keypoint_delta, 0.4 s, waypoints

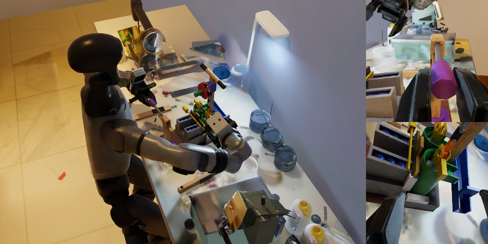R 112 869 757, -27 44 85, 77 -43 47, 59. L -105 877 869, 52 -10 -85, -85 0 -52, 16. Camera 1028, 0 75 67, 100 0 0

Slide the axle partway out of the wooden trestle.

R499499500499504497506500502 L498500504508501505495501498
